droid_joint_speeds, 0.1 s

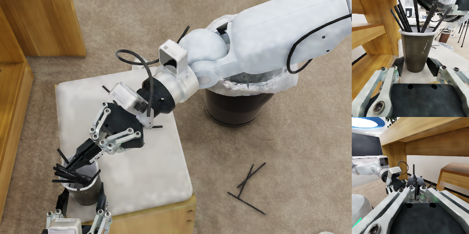R joints 25 49 -81 91 83 27 -45, 431 100 555, -8 100 -1, 100 8 0, 3. L joints 81 -58 -30 -126 -24 19 24, 434 95 455, 75 -62 -23, -64 -77 0, 56. Camera 130 149 1138, 39 -33 -86, -64 -77 0

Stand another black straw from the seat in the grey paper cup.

[0.01, -0.02, 0.01, 0.00, 0.02, 0.00, -0.01, 1.00, 0.00, 0.00, 0.00, 0.00, 0.00, 0.00, 0.00, 0.50]
